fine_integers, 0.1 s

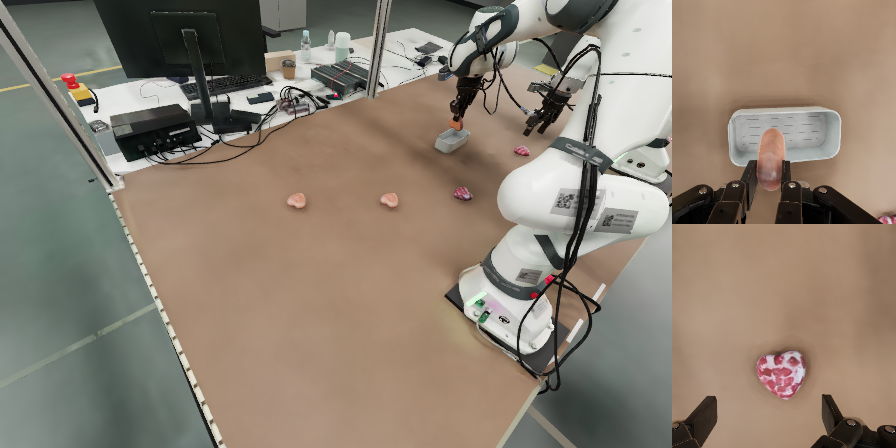R 285 -212 91, -1 8 -100, -23 -97 -7, 88. L 487 47 146, 0 -22 -98, 3 -97 22, 23. Camera -2 1097 673, 48 -46 -75, -63 -78 8
28458,-21169,9065,-30454,3556,220,8780,48721,4705,14596,29186,484,-40,2344

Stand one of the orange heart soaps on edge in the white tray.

27897,-21219,8572,-30848,2635,58,8780,48634,5367,14456,29473,489,30,0
